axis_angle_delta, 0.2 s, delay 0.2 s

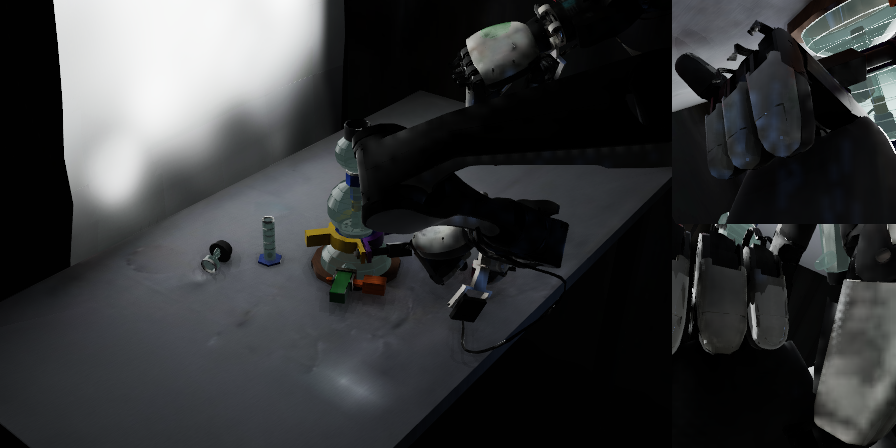R 331 -95 212, -22 33 -92, -76 -65 -5, 15, tips 43 94 67, 45 52 72, 27 74 5, 40 74 -9, 51 73 -27. L 294 -12 20, 4 -86 -51, 100 6 -2, 28, tips 36 -100 69, 35 -46 71, 12 -75 5, 24 -76 -10, 38 -77 -26. Camera -248 942 737, 56 -66 -51, -76 -65 0

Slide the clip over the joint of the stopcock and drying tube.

right position: 0.0 0.0 0.0; gripper: 0.0; thumb: 0.0 0.0 0.0; index: 0.0 0.0 0.0; ring: 0.0 0.0 0.0
left position: 0.2 -1.3 -0.6; rotation: -0.66 -0.08 -0.75 0.6; gripper: 3.4; thumb: 0.0 0.1 0.0; index: 0.0 -0.1 0.0; little: 0.0 0.0 0.0
